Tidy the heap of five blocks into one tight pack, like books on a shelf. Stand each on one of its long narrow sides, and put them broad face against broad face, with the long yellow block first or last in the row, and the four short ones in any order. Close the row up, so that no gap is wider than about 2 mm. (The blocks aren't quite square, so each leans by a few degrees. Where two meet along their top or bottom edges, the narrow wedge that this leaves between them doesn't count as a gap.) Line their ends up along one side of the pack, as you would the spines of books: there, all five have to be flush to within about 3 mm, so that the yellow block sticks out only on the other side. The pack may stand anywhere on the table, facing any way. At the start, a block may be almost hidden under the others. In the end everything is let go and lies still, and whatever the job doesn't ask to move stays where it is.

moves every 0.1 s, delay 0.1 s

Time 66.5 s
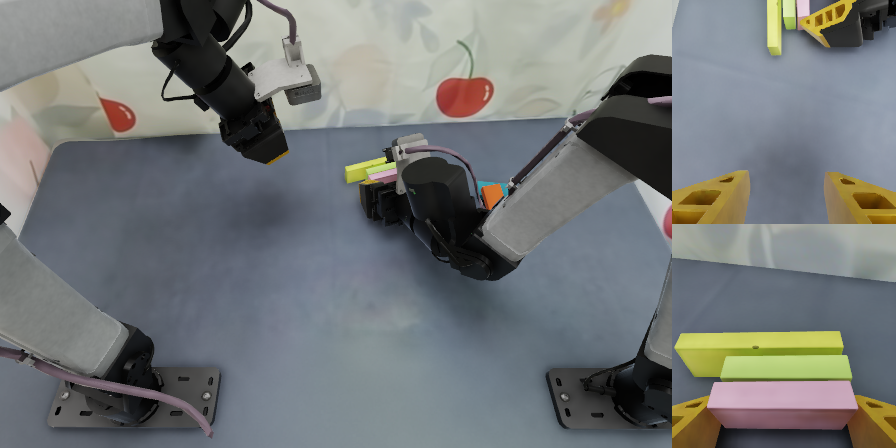C556 R522631361469541586594503533061 L481602352542590513531500405037

R501500500500500499526
R501500500500500499515
hold
hold
hold
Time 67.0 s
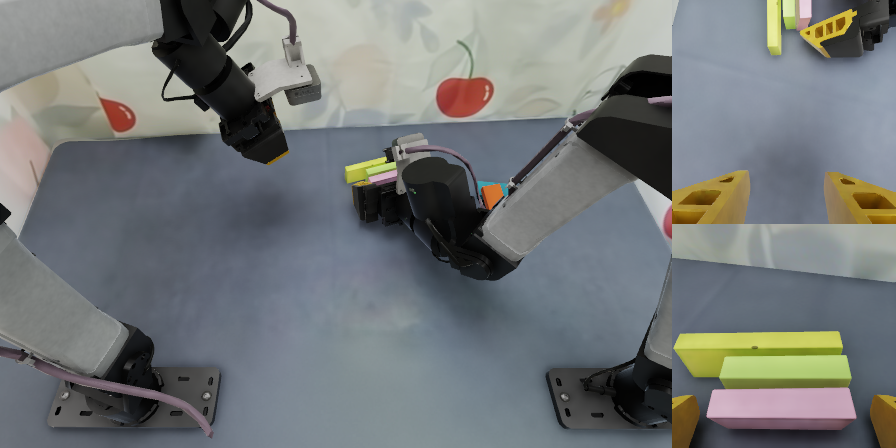C556 R522631361469541586594503533086 L481602352542590513531500405037

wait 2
R502499496
R504497491499500500500
R506494488
R506489485
R505482484
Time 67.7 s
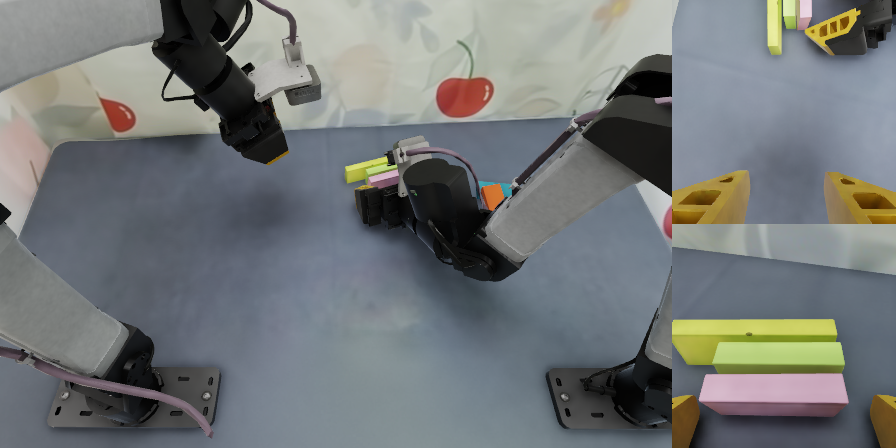C556 R523631360470543585594501533086 L481602352542590513531500405037

R506481482
R517481483491509509500
R528482485481519517500
R535476490476527526500
R534472496475533533500
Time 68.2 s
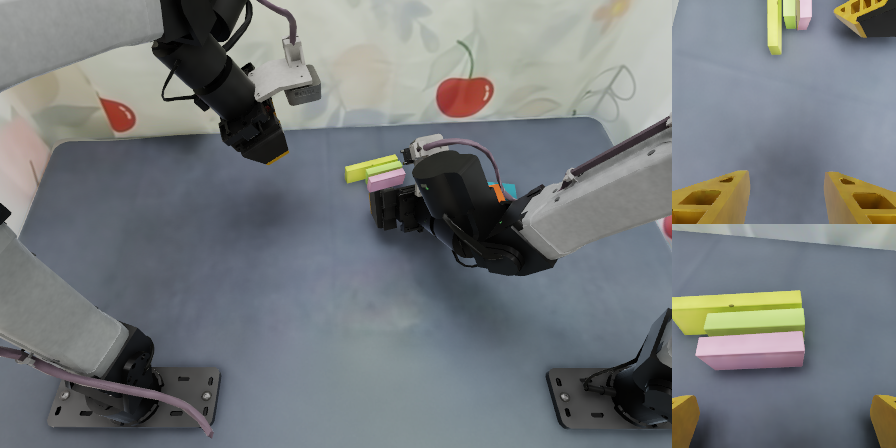C556 R531628353477556579597505525086 L481602352542590513531500405037

R529472501477534535500
R521473501478532536500
R520478499477531535500
R520481497476530534500
R519482497476530533500
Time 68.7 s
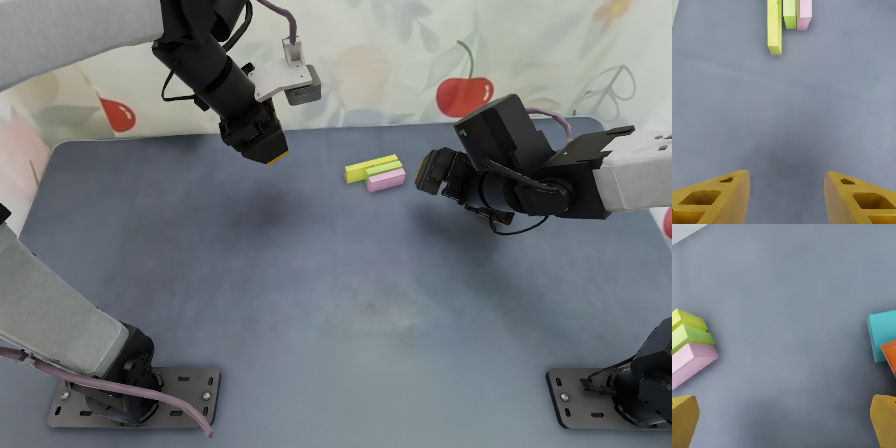C556 R548623350489578562591533475086 L481602352542590513531500405037

R518483497476529533500
R518484497476528532500
R517486496476527531500
R518487496475528531500
R519489496474528531500
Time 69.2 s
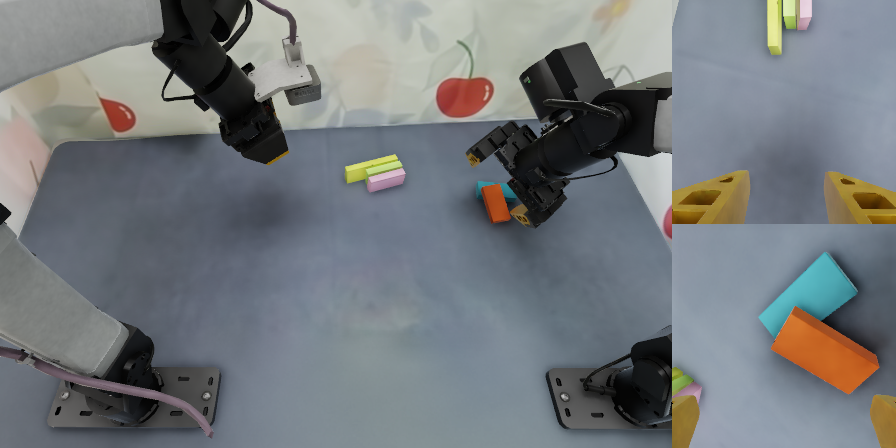C556 R563620348482592536557539428086 L481602352542590513531500405037

R518493496474527530500
R517498496474526529500
R502504500483517522500
R489509504493509514500
R485506504498503508500
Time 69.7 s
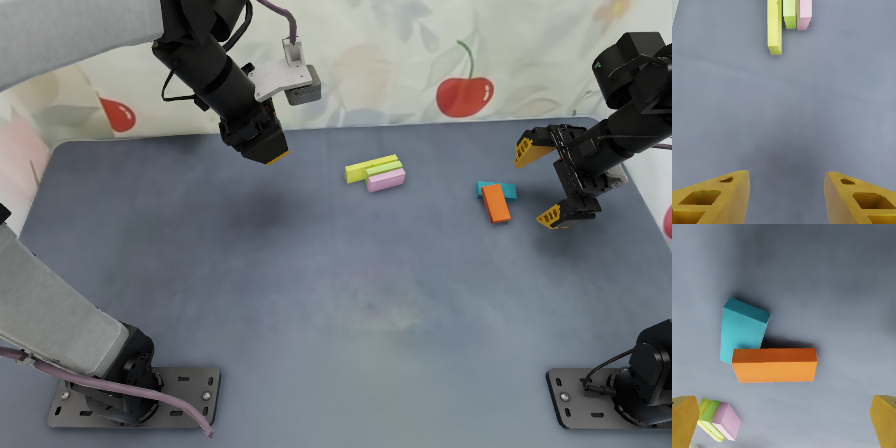C556 R573621346464592516518523404086 L481602352542590513531500405037

R489504499498501505500
R492505495497501503500
R493505495497500503500
R494505495497500502500
R494505495497500502500
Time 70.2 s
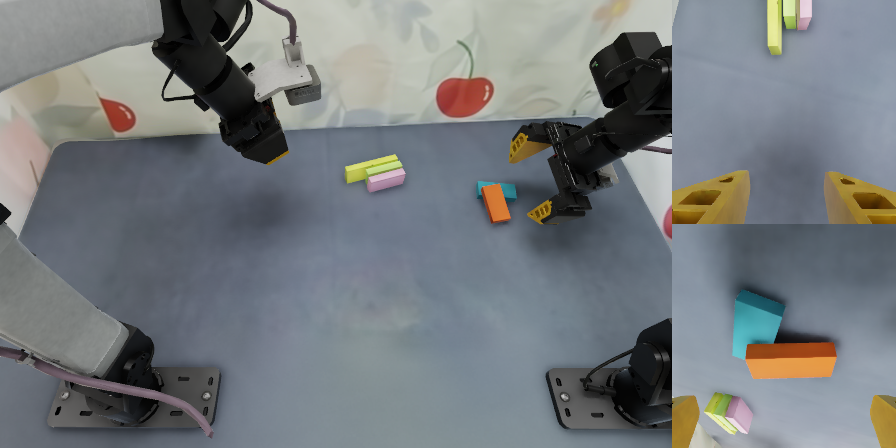C556 R572621348460590517515524404086 L481602352542590513531500405037

R495504496
R496504496
R497503497
R499502498
hold
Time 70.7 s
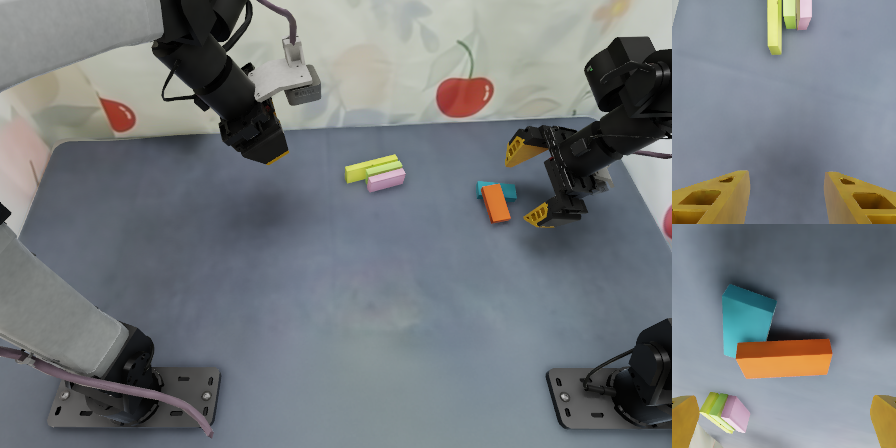C556 R570622347459590515514523404086 L481602352542590513531500405037

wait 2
R496507501502499498500
R491514502503498496500
R489519502502498496500
R493522502501500495500
R498519502500501495500
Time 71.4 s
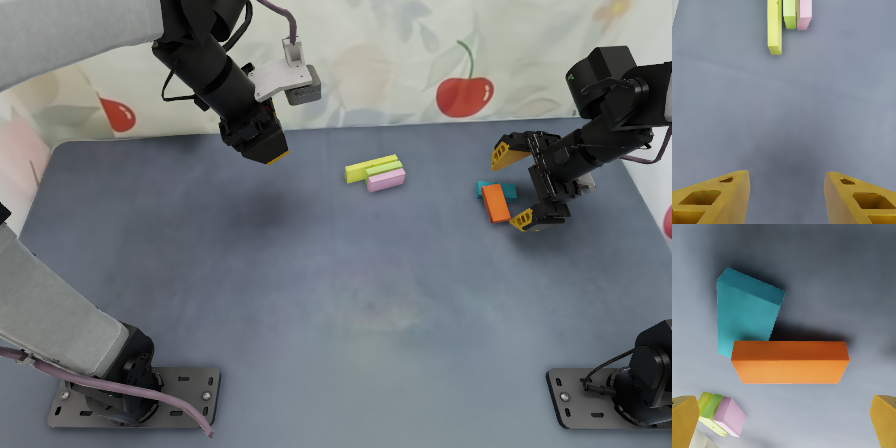C556 R566626348458589517518526405086 L481602352542590513531500405037

R500516501499502496500
R502509502500502497500
R503505502500502497500
R504502501500501497500
R504501502500501497500
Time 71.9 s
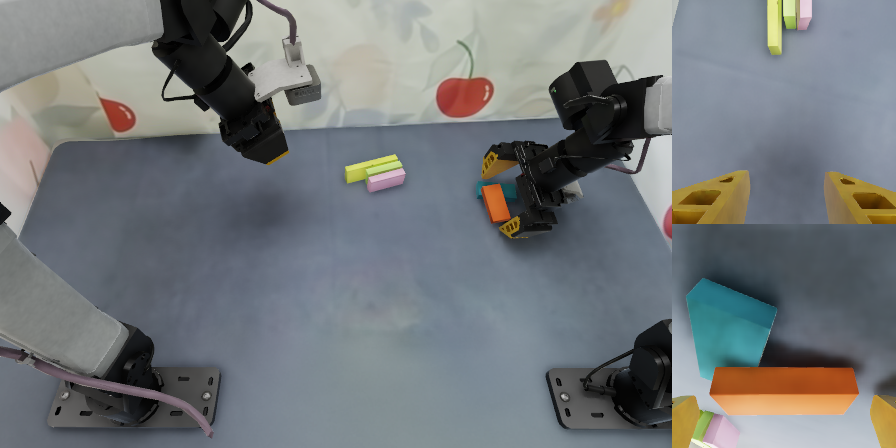C556 R564630348459590517518526405086 L481602352542590513531500405037

R504501502501501497500
R504501502501501497500
R504500502
R502500501
hold
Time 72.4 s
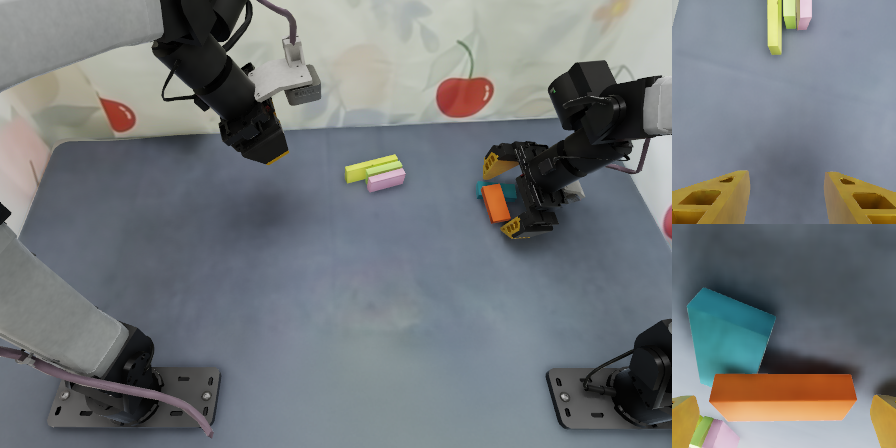C556 R565631348461591517517525405086 L481602352542590513531500405037

hold
hold
hold
R500499500500500500469
R500499500500500500469
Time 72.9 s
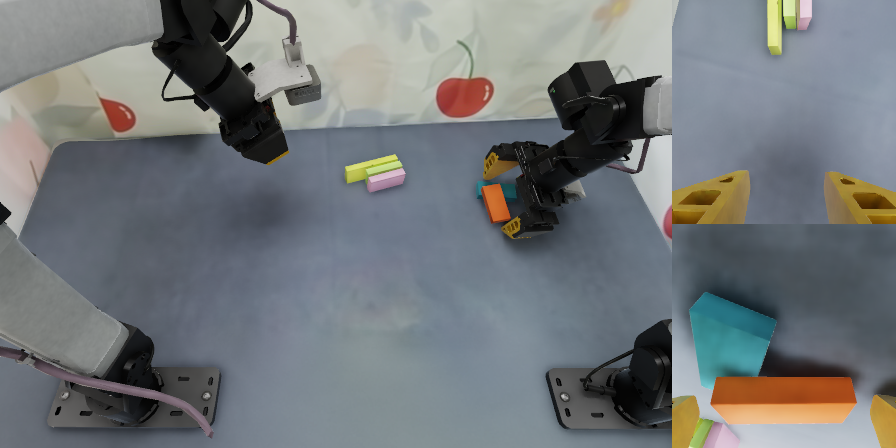C556 R565631348462591517517525405078 L481602352542590513531500405037

R500499500500500500484
R500499500500500500494
R500499500500500500494
R500499500500500500494
R500499500500500500504
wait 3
R498485501502498499490
R497472501503497498490
R487469507515489491490
